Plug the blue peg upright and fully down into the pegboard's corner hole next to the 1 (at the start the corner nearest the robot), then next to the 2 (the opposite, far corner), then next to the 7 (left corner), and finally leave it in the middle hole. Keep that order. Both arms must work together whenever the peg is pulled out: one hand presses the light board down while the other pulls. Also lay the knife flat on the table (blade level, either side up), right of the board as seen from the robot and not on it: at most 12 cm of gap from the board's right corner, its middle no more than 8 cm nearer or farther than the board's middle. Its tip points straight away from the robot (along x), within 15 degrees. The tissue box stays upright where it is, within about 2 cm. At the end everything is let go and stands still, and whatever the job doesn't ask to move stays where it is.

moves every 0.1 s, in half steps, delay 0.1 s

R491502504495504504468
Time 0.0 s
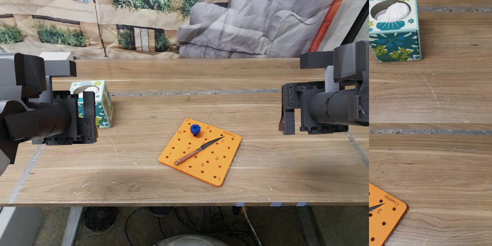C546 R561600342493568573600502507074 L437598335497565576600502503072

R482506511492508509468
R466514520484518516482
R449532524474524522500
R435550525465532524500
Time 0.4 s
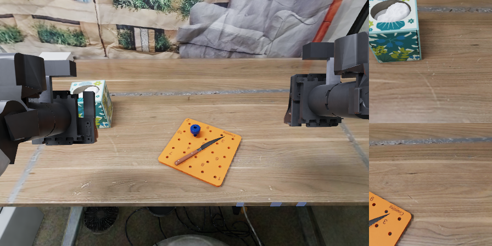C546 R556596346492567574600509503044 L437598335497565576600502503072

R436560519461538524500
R435562516459544523500
R435562516460548521500
R432566514462550518500
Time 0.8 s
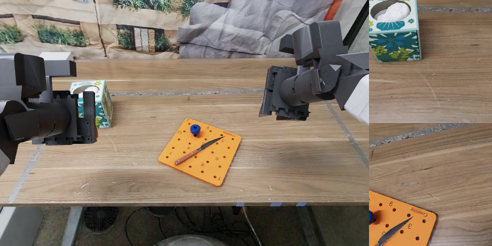C546 R546600352492574567597520489042 L437598335497565576600502503072

R432568510462550515500
R454560499467540509500
R457562498469540505500
R454564499470544504500
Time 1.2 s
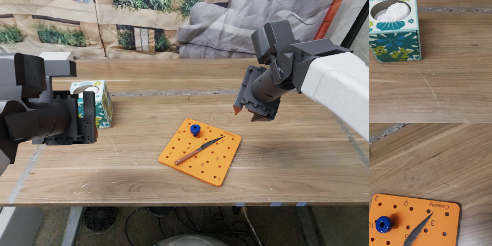C546 R534606356496581558590528467042 L437598335497565576600502503072

R456560500474538501500
R447570500474538501500
R449576496473542498500
R454570499477540496500
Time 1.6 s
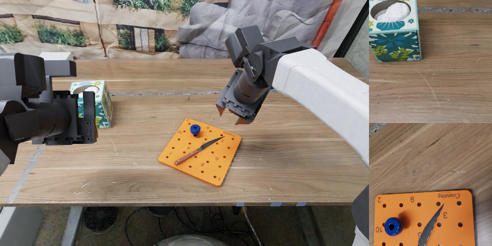C546 R524611359501585552582529451042 L437598335497565576600502503072

R449576496478540494500
R448580491479542493500
R452578491481542494500
R451586488483542490500
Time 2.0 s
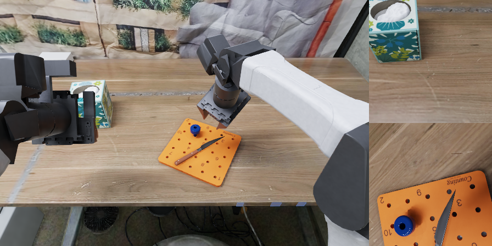C546 R514617361507588548574528438042 L437598335497565576600502503072

R456590484485544489500
R462588485486542488500
R475588483485534487500
R490582485484524484500
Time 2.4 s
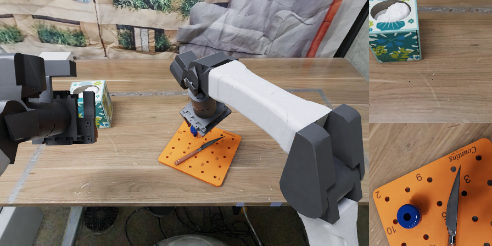C546 R503627360515589542560526425042 L437598335497565576600502503072

R503576483485518482500
R509566484487514483500
R509560480487508483500
R511556481486506485500
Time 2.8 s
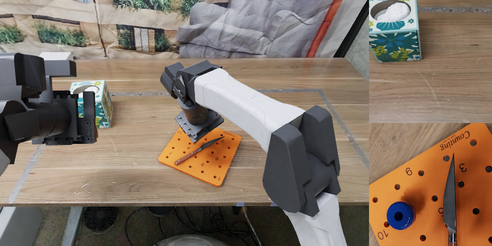C546 R502633360520590538556522420042 L437598335497565576600502503072

R511556481486504485500
R513556482486502485500
R513558482486502485500
R513556482486500485500
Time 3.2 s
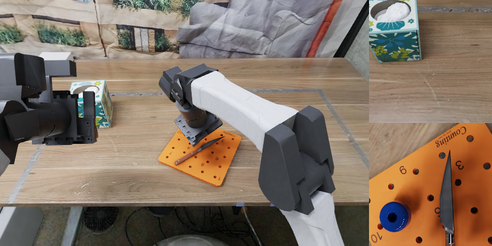C546 R502635360521591537555520419042 L437598335497565576600502503072

R513554482486500485500
R513548482487500486500
R511542481487500486500
R511538481489500487500
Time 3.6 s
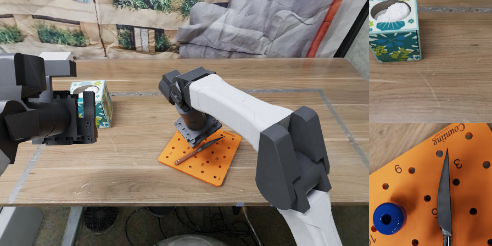C546 R502638360522591535555518419042 L437598335497565576600502503072

R513538482489500487500
R511538481489500487500
R511538481489500487500
R510536483491500488500
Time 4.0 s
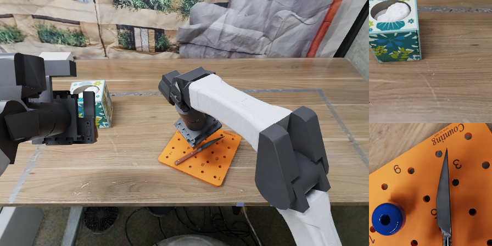C546 R502640360524591534555516418042 L437598335497565576600502503072

R508524486493500492500
R506508494
R505502499
R504500500
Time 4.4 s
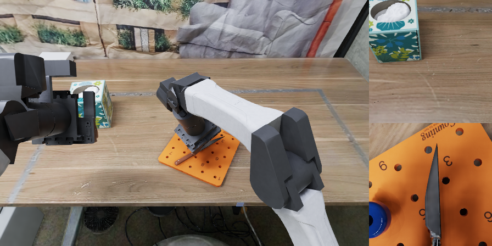C546 R503642358528591531556511418042 L437598335497565576600502503072

R502500501
hold
R499506502498500499500
R499512502
R498516503497500498500
R496516507
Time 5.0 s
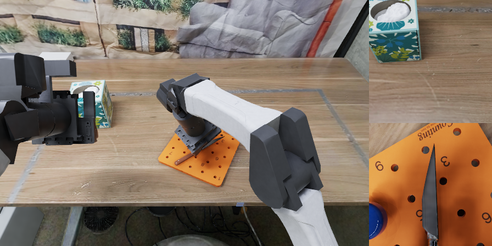C546 R503644358529591530556509418042 L437598335497565576600502503072

R495514509498500499500
R495508509
R496508507498502499500
R497508505
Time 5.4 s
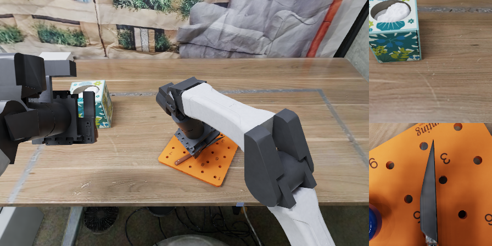C546 R503647358530591528556507418042 L437598335497565576600502503072

R497508505
R499512502498500499500
R501512503
R501516503497500498500
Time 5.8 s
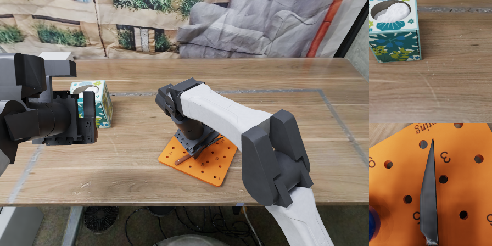C546 R503648358531591527556506417042 L437598335497565576600502503072

R500518500
R500518500497500498500
R500500500500500500500
hold
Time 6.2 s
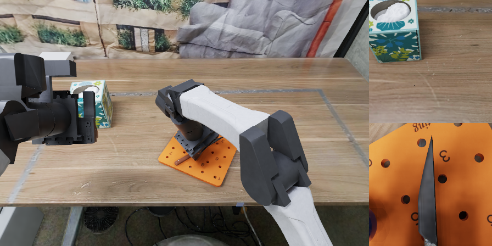C546 R503649358531591526556505417042 L437598335497565576600502503072

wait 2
R500502500500500500460
R500502500500500500460
R499502502500500500472
R497502501500500500491
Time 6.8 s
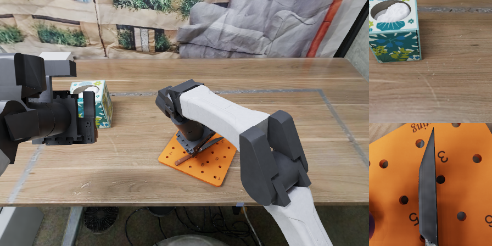C546 R503649357532591526556504417010 L437598335497565576600502503072

R497502501500500500491
R497502501500500500491
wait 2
R495482504504500505491
R493462508508500507491
R492440509513500510491
R491418511518500513491
R490402513521500516491
R490386513522500517491
R507398511522492515491
